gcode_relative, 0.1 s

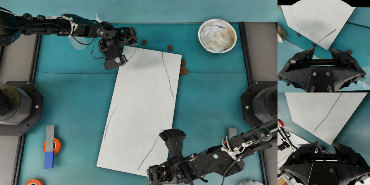R -230 -60 33, -18 41 -89, 15 -88 -44, 61. L 253 54 35, 18 -42 -89, -14 88 -45, 61. Camera -172 3 792, 29 1 -96, 0 -100 -1

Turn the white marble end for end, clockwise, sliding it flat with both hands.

T1 G91 G1 X-0.6 Y4.6 Z0.1 A0.3 B-0.5 C-0.4 S61.2
T2 G91 G1 X0.3 Y-5.1 Z-0.6 A0.0 B0.5 C-0.5 S61.2
